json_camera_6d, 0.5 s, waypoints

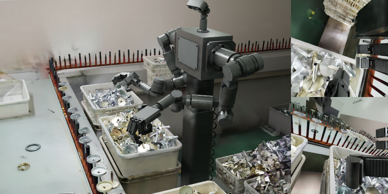R -176 -74 2293, -88 45 -19, 24 6 -97, 124, tips -60 -28 152, -103 -170 146, -79 -190 142, -6 -90 64. L -26 195 1738, 2 84 54, -38 51 -77, 30, tips -58 88 123, -59 121 118, -36 147 125, -11 105 32. Camera 986, 0 -94 -34
{"right": {"position": [-0.176, -0.074, 2.293], "rotation": [0.421, 0.893, 0.160, 0.239, 0.061, -0.969], "gripper": 0.124, "thumb": [-0.060, -0.028, 0.152], "index": [-0.103, -0.170, 0.146], "middle": [-0.079, -0.190, 0.142], "ring": [-0.006, -0.090, 0.064]}, "left": {"position": [-0.026, 0.195, 1.738], "rotation": [0.925, 0.191, -0.329, -0.380, 0.506, -0.774], "gripper": 0.030, "thumb": [-0.058, 0.088, 0.123], "index": [-0.059, 0.121, 0.118], "middle": [-0.036, 0.147, 0.125], "ring": [-0.011, 0.105, 0.032]}}

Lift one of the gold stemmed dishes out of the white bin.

{"right": {"position": [-0.175, -0.071, 2.293], "rotation": [0.421, 0.893, 0.160, 0.239, 0.060, -0.969], "gripper": 0.124, "thumb": [-0.060, -0.028, 0.152], "index": [-0.103, -0.170, 0.146], "middle": [-0.079, -0.190, 0.142], "ring": [-0.006, -0.090, 0.064]}, "left": {"position": [-0.015, 0.238, 1.780], "rotation": [0.968, 0.106, -0.227, -0.250, 0.473, -0.845], "gripper": 0.034, "thumb": [-0.058, 0.087, 0.124], "index": [-0.059, 0.122, 0.118], "middle": [-0.037, 0.149, 0.126], "ring": [-0.011, 0.105, 0.032]}}
